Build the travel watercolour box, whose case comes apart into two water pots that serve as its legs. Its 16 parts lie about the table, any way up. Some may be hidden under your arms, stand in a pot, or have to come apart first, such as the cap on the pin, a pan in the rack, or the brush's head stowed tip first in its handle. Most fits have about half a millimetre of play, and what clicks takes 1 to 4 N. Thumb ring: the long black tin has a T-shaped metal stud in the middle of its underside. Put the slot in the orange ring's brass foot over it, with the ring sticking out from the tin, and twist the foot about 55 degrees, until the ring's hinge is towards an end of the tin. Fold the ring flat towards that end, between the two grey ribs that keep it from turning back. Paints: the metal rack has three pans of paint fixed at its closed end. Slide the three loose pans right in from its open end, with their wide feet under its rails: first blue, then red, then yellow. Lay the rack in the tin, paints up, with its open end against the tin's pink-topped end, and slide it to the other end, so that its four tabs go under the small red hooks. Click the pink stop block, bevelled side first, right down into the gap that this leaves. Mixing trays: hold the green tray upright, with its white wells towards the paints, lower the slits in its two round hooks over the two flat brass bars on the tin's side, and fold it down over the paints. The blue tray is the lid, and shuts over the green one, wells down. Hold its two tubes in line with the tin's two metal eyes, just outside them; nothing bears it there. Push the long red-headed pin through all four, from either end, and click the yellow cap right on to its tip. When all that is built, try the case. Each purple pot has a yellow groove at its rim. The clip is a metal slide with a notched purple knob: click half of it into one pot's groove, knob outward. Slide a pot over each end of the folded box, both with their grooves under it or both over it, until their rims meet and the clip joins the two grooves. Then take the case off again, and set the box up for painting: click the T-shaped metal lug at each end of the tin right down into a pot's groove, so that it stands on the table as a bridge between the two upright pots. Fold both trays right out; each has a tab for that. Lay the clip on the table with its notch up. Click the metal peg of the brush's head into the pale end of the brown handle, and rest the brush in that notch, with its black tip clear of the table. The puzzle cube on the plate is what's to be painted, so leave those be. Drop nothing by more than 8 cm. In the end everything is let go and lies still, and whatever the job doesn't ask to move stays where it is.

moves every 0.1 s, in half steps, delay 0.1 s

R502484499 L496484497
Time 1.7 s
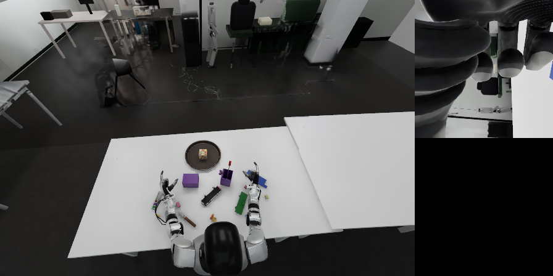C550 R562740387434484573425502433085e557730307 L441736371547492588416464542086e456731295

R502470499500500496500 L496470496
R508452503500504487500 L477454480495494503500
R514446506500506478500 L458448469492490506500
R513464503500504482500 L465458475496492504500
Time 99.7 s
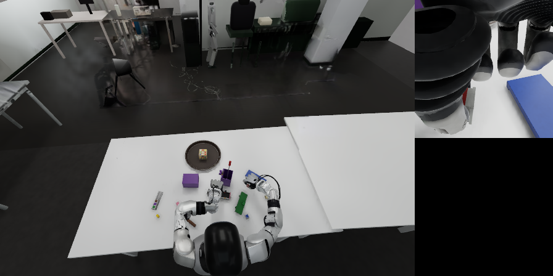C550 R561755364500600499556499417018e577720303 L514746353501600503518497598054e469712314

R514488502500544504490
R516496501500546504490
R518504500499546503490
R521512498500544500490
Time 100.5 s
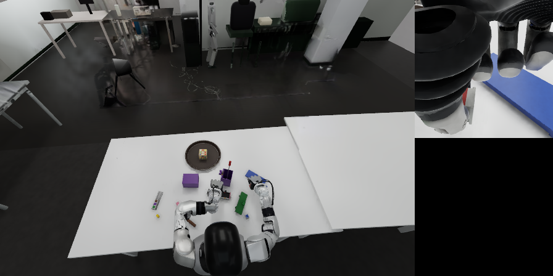C550 R565756365495600500512500401018e574729296 L514746353501600503518497598054e469712314

R509526496497506495490
R506526495
R504526494
R504526494
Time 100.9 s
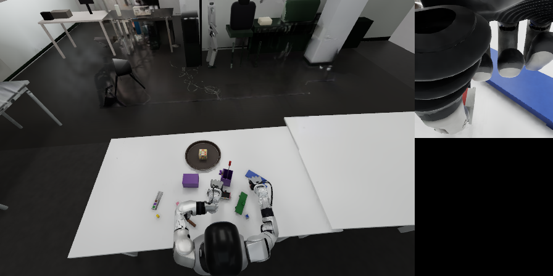C550 R566759365495600500508500400018e573730296 L514746353501600503518497598054e469712314

R504526494
R504520494
R504516494
R502512495
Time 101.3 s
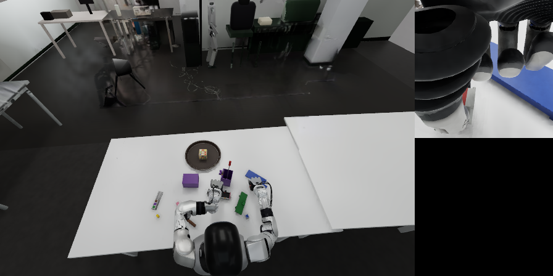C550 R566761365496600500508500400018e573730296 L514746353501600503518497598054e469712314

R502510495498500496522
R502510495498500496522
R502508495498500496514
R502506495
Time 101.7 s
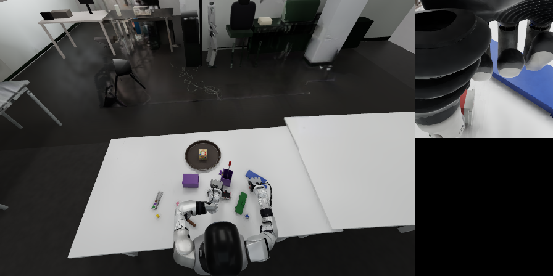C550 R566762365496600499508500400031e573730296 L514746353501600503518497598054e469712314

R501504497
hold
hold
hold
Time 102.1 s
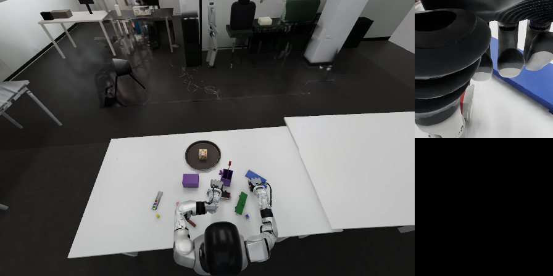C550 R566763364497600499508499400032e573730295 L514746353501600503518497598054e469712314

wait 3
R500482500 L499488512
R501466502 L496476524
R498450492502498504500 L494462538
R497442481503496510500 L494456546
R491448455500490518500 L496462538
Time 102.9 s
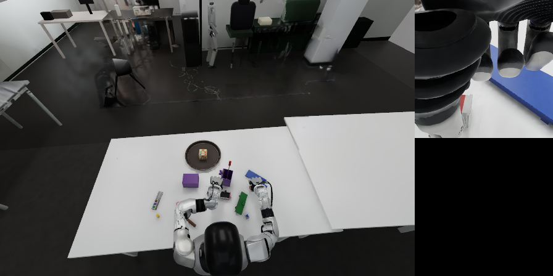C550 R567758363498600498509498400032e574730294 L514741358501600504519496598054e469709315

R489454438497486526500 L496472529
R488458439497486526500 L496482520
R487464437498484528500 L497488513
R488474430499484530500 L498494505
